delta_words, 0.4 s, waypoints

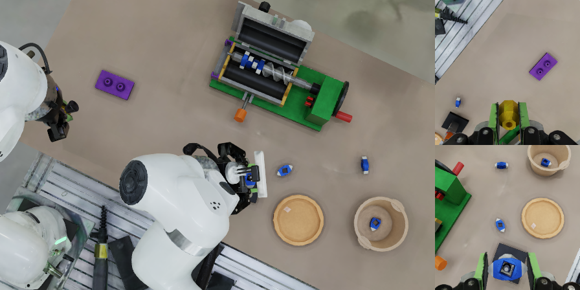R 73 1062 53, 60 80 5, 9 0 -100, 43. L -294 981 174, 0 100 0, -31 0 95, 23. Camera 1325, 0 99 11, 100 0 0

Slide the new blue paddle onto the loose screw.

R down 38 tipaway 0 close 40 L right 0 tipaway 0 close 23
